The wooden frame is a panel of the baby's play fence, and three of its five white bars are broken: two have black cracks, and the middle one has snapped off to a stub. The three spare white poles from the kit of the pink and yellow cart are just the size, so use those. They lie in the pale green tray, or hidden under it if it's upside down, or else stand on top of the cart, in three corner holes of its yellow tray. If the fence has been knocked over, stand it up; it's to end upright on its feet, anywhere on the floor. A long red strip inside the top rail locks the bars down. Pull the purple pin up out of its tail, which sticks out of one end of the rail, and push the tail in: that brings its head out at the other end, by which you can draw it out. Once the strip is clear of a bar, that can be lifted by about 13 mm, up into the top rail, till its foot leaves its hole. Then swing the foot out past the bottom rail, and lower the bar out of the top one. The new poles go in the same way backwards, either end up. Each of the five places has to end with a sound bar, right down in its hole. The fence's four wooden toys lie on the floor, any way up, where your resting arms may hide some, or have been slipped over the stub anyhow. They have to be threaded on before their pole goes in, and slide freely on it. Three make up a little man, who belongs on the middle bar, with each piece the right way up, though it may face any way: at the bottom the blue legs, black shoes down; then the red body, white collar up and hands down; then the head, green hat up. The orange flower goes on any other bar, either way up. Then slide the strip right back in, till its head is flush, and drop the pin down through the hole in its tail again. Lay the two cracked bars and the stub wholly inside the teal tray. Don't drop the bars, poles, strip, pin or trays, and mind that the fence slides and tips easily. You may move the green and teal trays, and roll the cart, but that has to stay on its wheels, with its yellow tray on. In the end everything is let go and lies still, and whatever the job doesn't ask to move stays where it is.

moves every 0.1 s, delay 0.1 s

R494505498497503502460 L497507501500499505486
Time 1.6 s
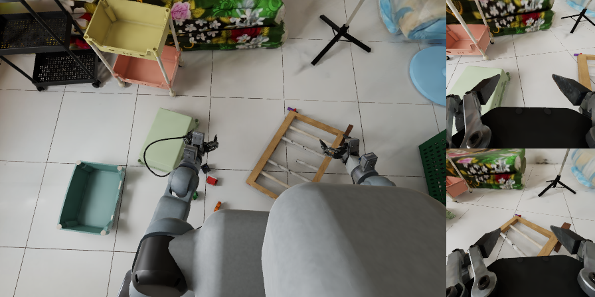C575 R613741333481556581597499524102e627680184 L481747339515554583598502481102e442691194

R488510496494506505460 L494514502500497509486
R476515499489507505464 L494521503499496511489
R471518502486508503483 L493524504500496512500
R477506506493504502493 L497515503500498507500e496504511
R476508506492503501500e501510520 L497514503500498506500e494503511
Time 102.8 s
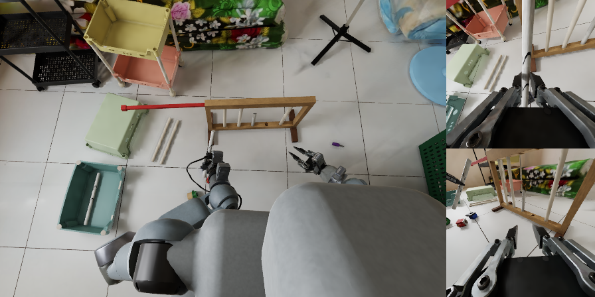C575 R578766324431535564568499573033e648674219 L483754317476563574595531505016e424689219

L474497492496496504490
L475497492496496503490
L468498489495496504490
L463497488495495505490
L474498492497496504490e497494488
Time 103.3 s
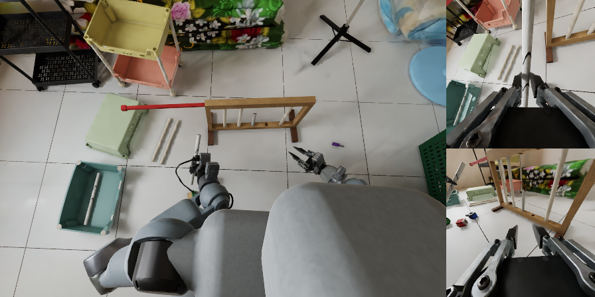C575 R578766324431535564568499573033e648674219 L468754311466567566592539509016e420685215

L475499492496497504490e497494488
L470500489495496504490
L463498489495495505490
L474499492496497503490
L473499492497498503490
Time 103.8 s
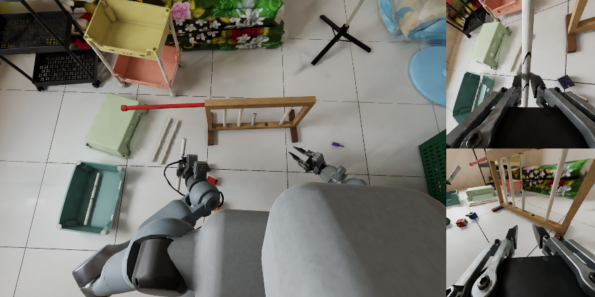C575 R578766324431535564568499573033e648674219 L454753306457570557588545511016e416680211

L468500489496497504490
L463500488495496505490
L474500492496497503490
L473500493497498503490
L468501490496497504490e482481506
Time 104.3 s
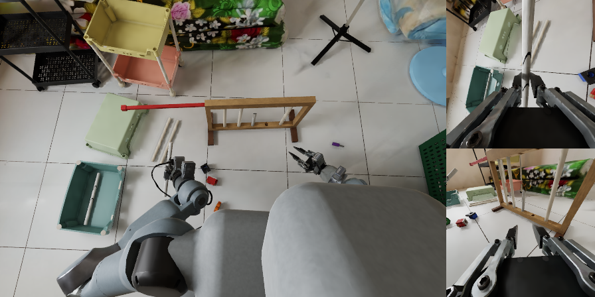C575 R578766324431535564568499573033e648674219 L440753302451571550585551511016e411674209

L463502488495497504490e480477509
L473501494497498503490
L473502493497498503490
L468504490496498503490
L461503489495497504490e482475511
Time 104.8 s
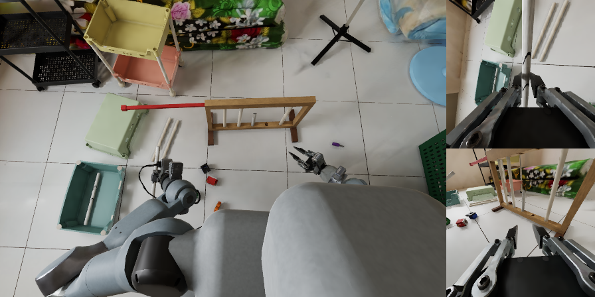C575 R578766324431535564568499573033e648674219 L426754297446572543582556511016e404665211

L472502492497498503490e485481512
L472502494498499504490
L469506489496498503490
L462506489495498504490
L472503493497499503490e488480513
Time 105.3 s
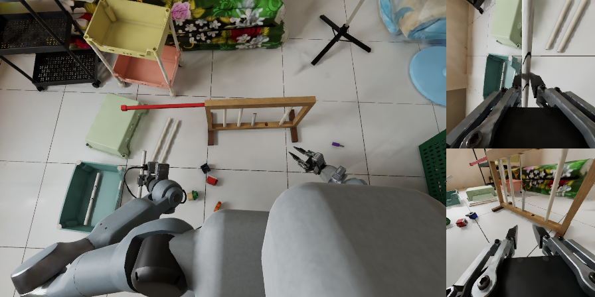C575 R578766324431535564568499573033e648674219 L411756292441572536579560509016e397655215

L472504492497499502490e488478514
L468505491496499502490
L461506490496498504490
L472504493498499503490
L472504492497499503490e494484511
